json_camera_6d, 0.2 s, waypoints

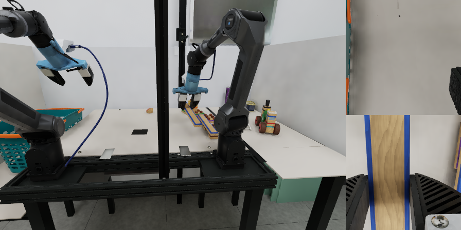R 71 -40 837, -11 77 63, 97 -4 22, 31. L -388 -131 673, 1 50 87, 100 0 -1, 95. Camera 318, 0 -95 -31
{"right": {"position": [0.071, -0.040, 0.837], "rotation": [-0.194, -0.634, 0.748, 0.975, -0.039, 0.220], "gripper": 0.031}, "left": {"position": [-0.388, -0.131, 0.673], "rotation": [0.004, -0.867, 0.499, 1.000, 0.000, -0.008], "gripper": 0.095}}

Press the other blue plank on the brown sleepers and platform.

{"right": {"position": [0.110, -0.045, 0.837], "rotation": [-0.154, -0.630, 0.761, 0.985, -0.037, 0.169], "gripper": 0.000}, "left": {"position": [-0.387, -0.131, 0.673], "rotation": [0.003, -0.867, 0.499, 1.000, -0.001, -0.009], "gripper": 0.096}}
